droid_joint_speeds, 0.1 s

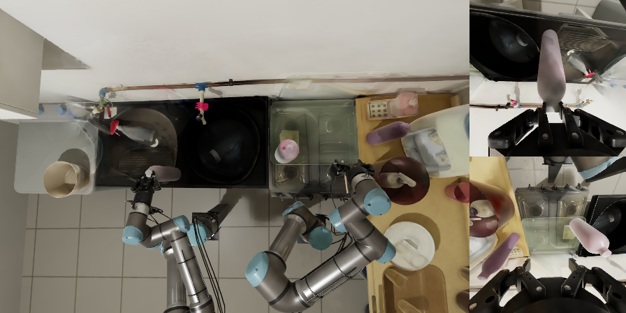R joints 44 -128 111 -94 -70 -42, 368 -371 437, 48 0 -88, 0 100 -1, 88. L joints 113 -135 139 -147 -105 8, 304 506 384, 81 6 -58, -11 99 -4, 30. Camera 299 3 1531, 8 9 -99, 1 -100 -9

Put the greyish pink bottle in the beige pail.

[0.00, 0.00, 0.00, 0.00, 0.00, 0.00, 0.00, 0.06, 0.08, -0.09, 0.03, -0.03, 0.03, 1.00]
